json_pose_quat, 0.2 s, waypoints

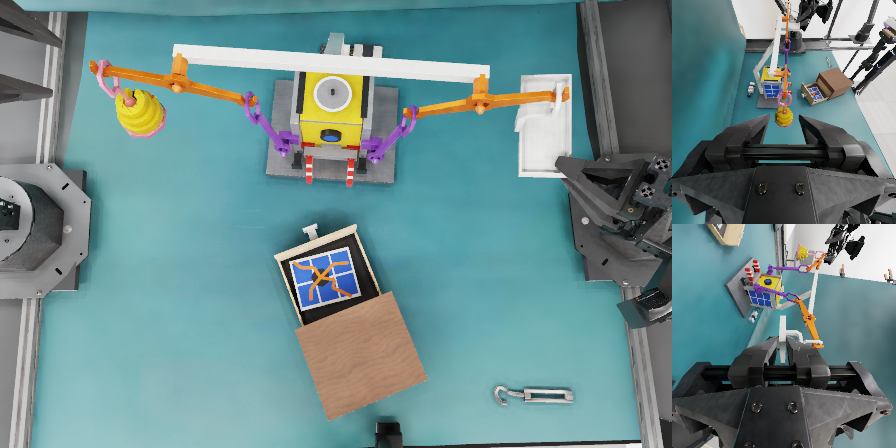R 11 -262 240, 52 82 -24, 4 26 97, 10. L 114 290 308, -6 -86 -51, -100 6 2, 49. Camera -150 0 778, 20 -1 -98, -2 -100 0
{"right": {"position": [0.011, -0.262, 0.240], "rotation": [0.203, 0.180, 0.767, 0.582], "gripper": 0.010}, "left": {"position": [0.114, 0.290, 0.308], "rotation": [0.367, 0.599, -0.628, 0.336], "gripper": 0.049}}

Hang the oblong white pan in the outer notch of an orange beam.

{"right": {"position": [0.013, -0.257, 0.227], "rotation": [0.215, 0.176, 0.725, 0.630], "gripper": 0.000}, "left": {"rotation": [0.366, 0.600, -0.629, 0.333], "gripper": 0.050}}
